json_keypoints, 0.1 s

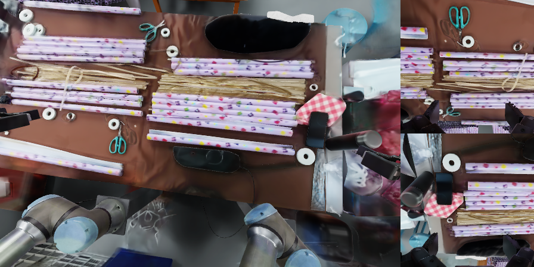R 368 -439 420, 48 1 -88, 0 100 1, 88. L 379 446 420, 48 0 -88, -2 100 0, 88. Camera 309 -55 820, 15 7 -99, 11 -99 -5
{"right": {"points": [310.6, -440.0, 525.4, 368.2, -493.0, 419.7, 368.7, -385.4, 420.9]}, "left": {"points": [321.2, 445.6, 525.8, 377.8, 499.8, 420.2, 379.6, 392.2, 420.7]}}

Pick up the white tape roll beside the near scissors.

{"left": {"points": [326.2, 444.4, 520.2, 383.1, 498.8, 414.8, 382.5, 391.2, 413.9]}}
